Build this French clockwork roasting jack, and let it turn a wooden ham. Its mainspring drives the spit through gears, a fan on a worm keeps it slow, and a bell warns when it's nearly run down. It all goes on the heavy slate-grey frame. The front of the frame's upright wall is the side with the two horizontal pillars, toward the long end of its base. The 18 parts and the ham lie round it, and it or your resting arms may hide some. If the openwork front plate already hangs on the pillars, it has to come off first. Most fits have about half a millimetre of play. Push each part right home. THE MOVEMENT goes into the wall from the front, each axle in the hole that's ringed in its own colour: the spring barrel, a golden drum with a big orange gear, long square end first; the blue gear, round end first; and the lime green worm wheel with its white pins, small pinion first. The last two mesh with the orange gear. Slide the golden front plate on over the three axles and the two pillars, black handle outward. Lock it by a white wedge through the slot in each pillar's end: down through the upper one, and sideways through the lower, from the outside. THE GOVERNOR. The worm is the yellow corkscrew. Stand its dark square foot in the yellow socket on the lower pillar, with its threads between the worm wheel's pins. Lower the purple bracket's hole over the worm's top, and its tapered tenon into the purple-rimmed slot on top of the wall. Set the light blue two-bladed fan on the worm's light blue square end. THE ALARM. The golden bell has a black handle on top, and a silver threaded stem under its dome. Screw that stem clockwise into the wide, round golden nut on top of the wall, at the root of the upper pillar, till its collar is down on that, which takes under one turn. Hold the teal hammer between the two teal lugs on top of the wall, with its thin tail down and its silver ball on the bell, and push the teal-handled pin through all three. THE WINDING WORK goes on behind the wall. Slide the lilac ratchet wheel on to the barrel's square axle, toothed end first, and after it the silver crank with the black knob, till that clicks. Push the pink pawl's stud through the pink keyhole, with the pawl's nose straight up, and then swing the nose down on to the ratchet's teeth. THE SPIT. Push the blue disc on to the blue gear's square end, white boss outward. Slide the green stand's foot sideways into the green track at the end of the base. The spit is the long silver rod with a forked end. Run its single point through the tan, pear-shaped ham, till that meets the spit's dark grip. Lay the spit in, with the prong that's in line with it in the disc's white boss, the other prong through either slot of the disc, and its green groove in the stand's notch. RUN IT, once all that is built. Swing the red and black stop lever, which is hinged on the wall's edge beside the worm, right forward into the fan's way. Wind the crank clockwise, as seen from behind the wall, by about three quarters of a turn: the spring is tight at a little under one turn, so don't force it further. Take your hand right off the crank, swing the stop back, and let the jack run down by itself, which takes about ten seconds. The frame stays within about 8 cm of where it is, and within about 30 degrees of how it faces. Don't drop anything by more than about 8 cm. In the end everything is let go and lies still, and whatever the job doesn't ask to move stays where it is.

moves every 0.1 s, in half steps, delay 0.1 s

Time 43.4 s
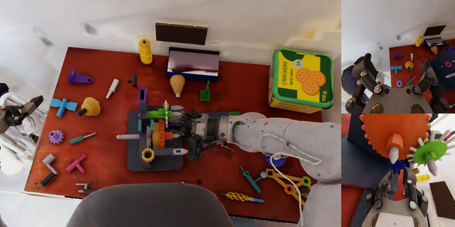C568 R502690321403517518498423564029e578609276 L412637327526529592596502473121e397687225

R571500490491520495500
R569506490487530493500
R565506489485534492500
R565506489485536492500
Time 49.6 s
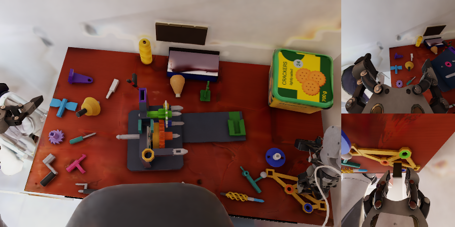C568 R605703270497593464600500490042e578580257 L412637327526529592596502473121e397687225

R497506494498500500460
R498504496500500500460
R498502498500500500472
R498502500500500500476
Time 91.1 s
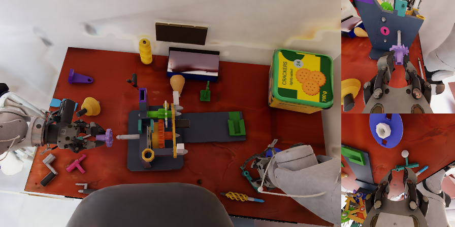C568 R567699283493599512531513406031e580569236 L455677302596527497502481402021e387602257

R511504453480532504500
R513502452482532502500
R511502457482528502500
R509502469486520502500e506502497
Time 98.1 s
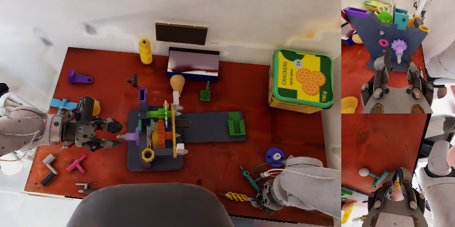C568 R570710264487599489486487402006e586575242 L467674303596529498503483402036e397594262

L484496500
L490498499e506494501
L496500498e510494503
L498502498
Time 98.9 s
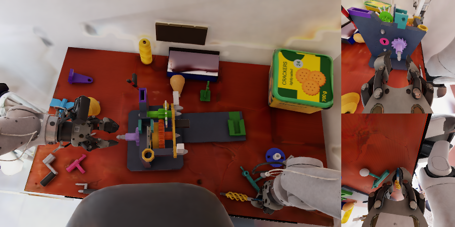C568 R570710264487599489486487402006e588575241 L465674303596529498503483402036e398593262

hold
R500480500 L496502504502504504500
R500462500 L493502509507506505500
R500450516506494497495 L486502522515512510500
R497444530512490497495 L481502530520518516500
R493452551518482496495 L480500538522520520500
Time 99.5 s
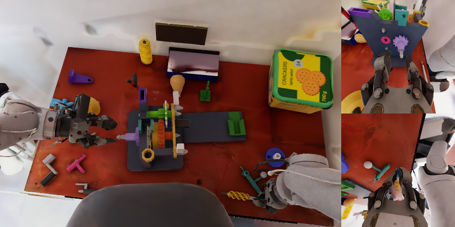C568 R570702265488599490489489401006e586571235 L463674306594535494497490401036e399593262

R491462565523476493495 L480502536522520518500
R491476549518482496495 L485500526515514512500
R491476549518482496495 L485502526515512512500
R490472559520476496495 L483502530518518516500
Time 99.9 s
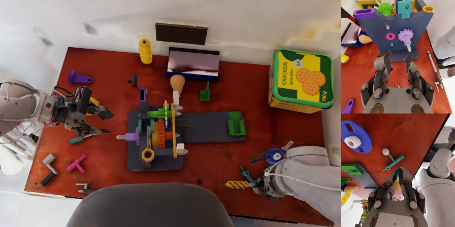C568 R568695276492600502504503400006e584568230 L458675312587548488484503401036e402593265

R490476551518482496495 L487502526515514512500
R490476551518482496495 L487502528515514512500
R488472560522476496495 L481504530518516516500
R490476551518482498495 L487500528515514512500e501508506
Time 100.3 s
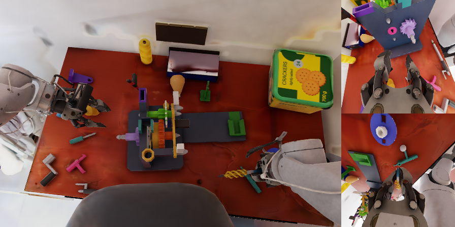C568 R566690286494599513518514403006e584568228 L455676317581557485474511404036e404594267

R489476549516482498495 L485502526515514512500e498510504
R488470560522478496495 L481502532520516516500
R489476547518484496495 L487500526515512512500
R487476546518482496495 L487500528515514512500
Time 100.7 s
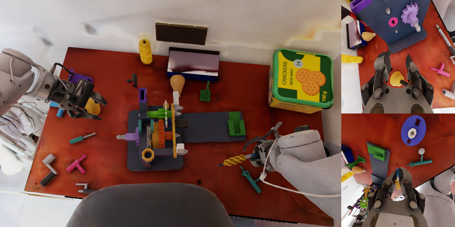C568 R565685296495597525532526409006e585568228 L451676322573566484463519409036e406595268

R484472558522474496495e518508502 L479504532520520516500
R486480542516482498495e516508502 L487502526515514512500
R482482538516484498495 L485502526513514513500e503510506
R479478549522476496495 L477506533518518518500e505514510
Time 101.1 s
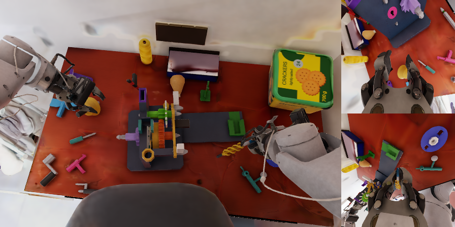C568 R562680306493593537546536419006e587569228 L447677328564575484450525417036e410596270

R474472555528472495495 L478504541522522520500
R474474553528472495495 L478506537520524522500
R471478547526472495495 L476510535519522524500
R471480543526474495495 L472512535517522526500
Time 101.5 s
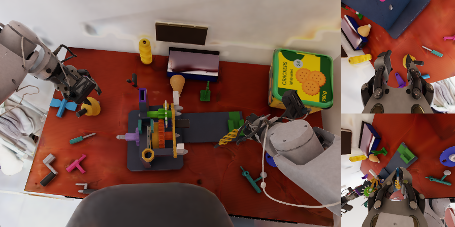C568 R557674317488584553562547438006e588570229 L442678335550586487434528430036e413598273

R468480540528474495495 L470516535515524527500
R468480538527472493495e514512515 L471516533515524527500e522520516
R468482536525472493495e514512519 L471518531515522527500e519518512
R466482538526474495495 L476516535515522525500
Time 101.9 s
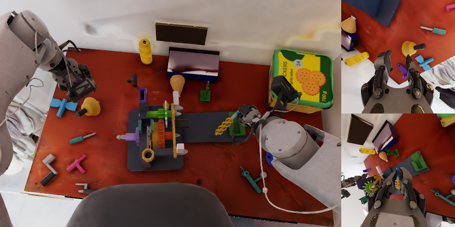C568 R551669325480573566575554463006e589571231 L435681342530595490419520445036e419601276

R468482538528474495495 L473518533513524527500
R468482538528472495495 L469520534513524529500
R467484534526474495495 L469518534515524529500
R467484532526474495495 L471516531515524527500
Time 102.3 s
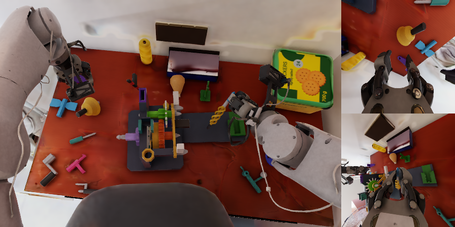C568 R544664333468559575582556491006e590573236 L429684349511599496408509462036e425603278

R462484524526474495495 L471516529513522527500
R460484520526474495495 L471518531513522527500
R455484515526472495495 L471518531513524527500
R455484513528472495495 L471518529513524529500
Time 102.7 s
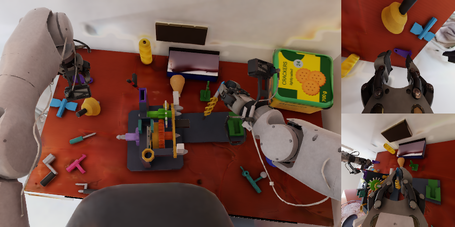C568 R536659338455544578583552518006e589575241 L423686357492599507403493478036e429604279

R453486509526472497495 L471518529513522529500
R448488504526472497495e501520532 L471516529513524527500
R448486502526472497495e501520530 L473514529511522525500
R445484498526472499495 L473514527511522525500
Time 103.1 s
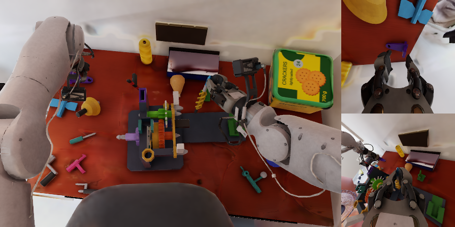C568 R526655340440530574578543545006e588578247 L416689364475595520403476493036e433604279

R450484499526472497495 L482514518508516519500
R447488498524472497495 L487512507505510511500
R452488499522470498495 L494504505503504506500
R455490497520470498495
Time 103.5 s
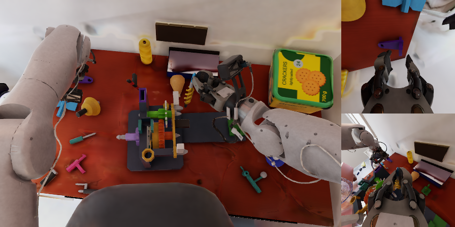C568 R516651340426517565567530568006e587582253 L413691367466590527406465501036e436604279

R462490500520470498495
R462492498518468498495
R466494498518466498495
R470494497516466498495
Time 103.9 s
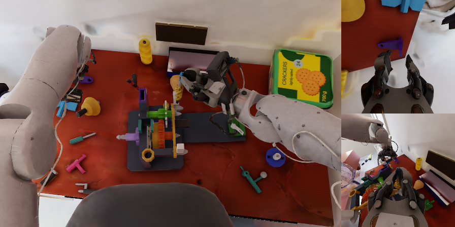C568 R506647339411510545546516587006e585587260 L413691368466590528407464501036e436604279

R474496499514466498495
R476496499512464499495
R478496498512464499495
R478496498512464499495e498548534
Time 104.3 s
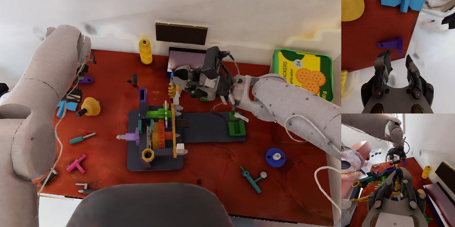C568 R502646338403507524525507597006e584593265 L413691368466590528407464501036e436604279

R475496497512466499495e494550535
R480496500510470499495
R486500502506480499495
R492504497504492500495
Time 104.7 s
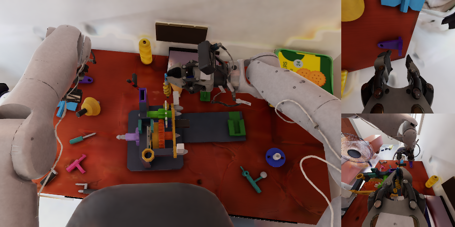C568 R498644337400508502502499600006e583601271 L413691368466590528407464501036e436604279

R497508490500496500495
R496508486
R498508486500496500495
R498508486
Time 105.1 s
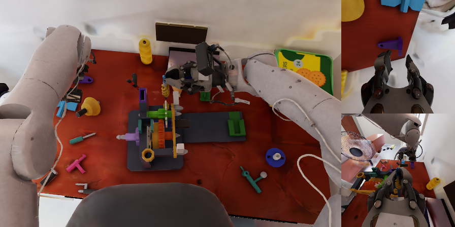C568 R497645335400508498498498600006e582603272 L413691368466590528407464501036e436604279

R499504492
R500504496
Re492496501
Re490496501
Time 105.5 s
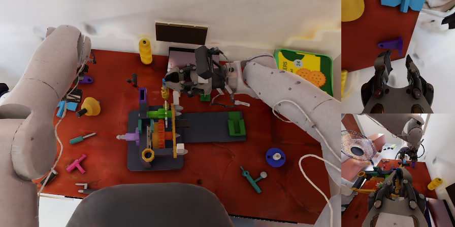C568 R497646334400508498497498600006e583603272 L413691368466590528407464501036e436604279

R498504500
hold
hold
hold
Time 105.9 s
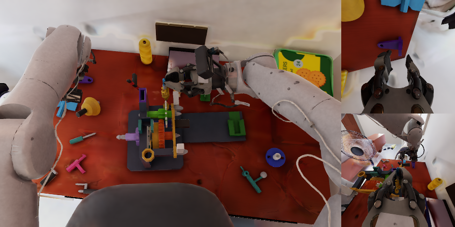C568 R497646334400508497497498600006e582602272 L413691368466590528407464501036e436604279

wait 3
R504496498500504504495
R506490497499510506495
R506488495498508504495
R504488496
R502492496
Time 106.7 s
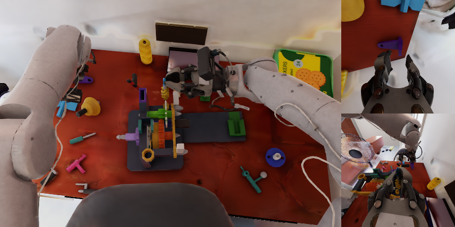C568 R498644333400505502502498600006e583600270 L413691368466590528407464501036e436604279

R501498494
R503500492
R503500490
R501506494
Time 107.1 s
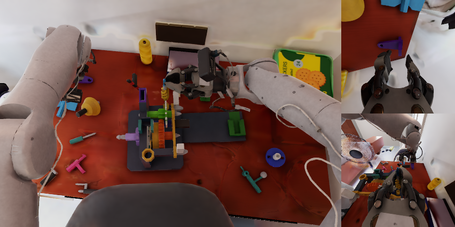C568 R498644332400505502502498600006e584599270 L413691368466590528407464501036e436604279

R502512498
R502516500
R502518500
R500516500
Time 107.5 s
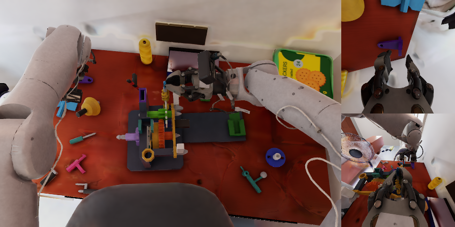C568 R498646332400506502502498600006e584600270 L413691368466590528407464501036e436604279

R500516500e489504507
R500516500e489502507
R500520498
R500518500
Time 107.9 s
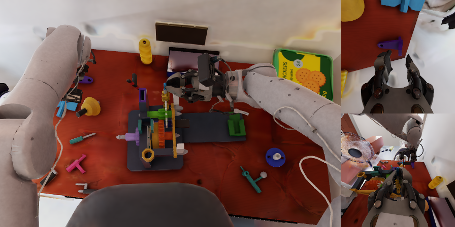C568 R498648332400505502502498600006e583601271 L413691368466590528407464501036e436604279

R500516500
R500516500
R500514498
R500516498
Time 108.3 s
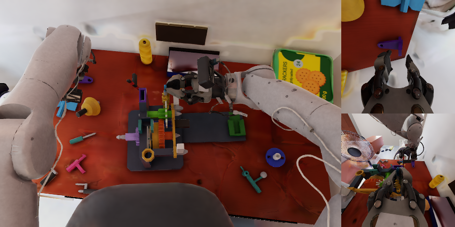C568 R498651332400505502502498600006e583602272 L413691368466590528407464501036e436604279

R500516498
R500510500
R500504500
R500504498
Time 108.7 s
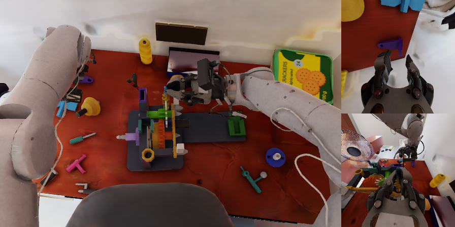C568 R498653332400505502502498600006e583603272 L413691368466590528407464501036e436604279

R500504498
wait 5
R500502500 L492514505
R500500500 L487530507
R500500500500500500520 L481542508
R500500500500500500520 L481542510
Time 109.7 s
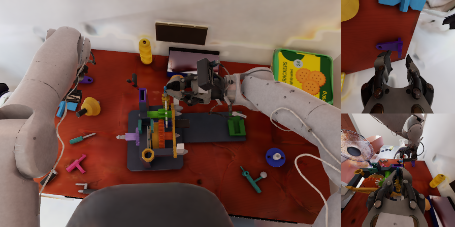C568 R498653332400505502502498600007e583603272 L411694369466590528407464501036e435607280

R500498500500500500515 L489526507
R514494500 L492518505500500500492
R526494501 L495514507500502500492
R526494503 L494514505500500500495
